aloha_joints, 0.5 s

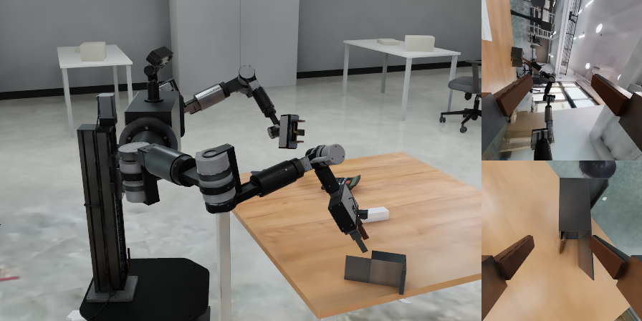R joints 5 39 6 -81 68 78 47, 740 -590 109, 51 -15 -85, -29 -96 0, 69. L joints -22 71 51 -93 83 60 66, 641 45 254, 31 -90 29, 8 33 94, 74. Torso joints 424. Base. Head -14 36. Camera 337 -1923 851, 3 94 -34, 100 -3 0
[-0.381, 1.238, 0.884, -1.628, 1.443, 1.049, 1.153, 1.00, 0.084, 0.681, 0.112, -1.410, 1.190, 1.364, 0.826, 0.93, 0.424, 0.000, 0.000, 0.000, -0.244, 0.627]

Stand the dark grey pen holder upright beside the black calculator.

[-0.381, 1.238, 0.884, -1.628, 1.443, 1.049, 1.153, 1.00, 0.080, 0.681, 0.116, -1.383, 1.190, 1.350, 0.802, 1.00, 0.424, 0.000, 0.000, 0.000, -0.242, 0.626]
